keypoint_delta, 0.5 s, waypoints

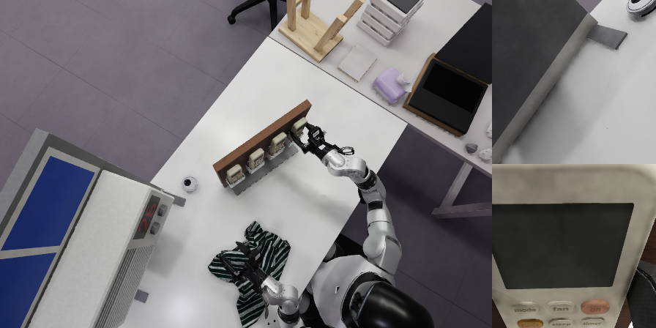R 171 850 314, -56 32 76, 80 -1 59, 46. L -44 913 -63, -73 24 64, 59 69 42, 77. Camera 1089, 0 97 23, 100 0 0

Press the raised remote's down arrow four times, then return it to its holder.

R501500501539499529465499474 L499501500505502502499496499
